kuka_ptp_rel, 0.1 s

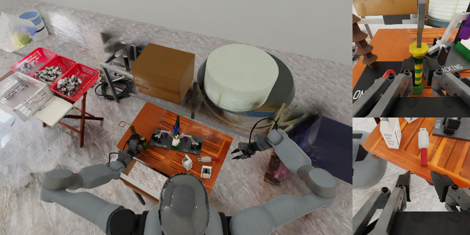R joints 32 23 -89 75 47 14 -69, 451 -307 123, -2 66 -75, 100 3 0, 35. L joints 153 24 -72 -101 -80 -30 -14, 564 270 106, 86 -39 -34, -42 -91 0, 16. Camera -110 4 1338, 57 3 -82, 3 -100 -2

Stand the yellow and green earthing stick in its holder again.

R: GRIP(36.1)
L: GRIP(0.0)
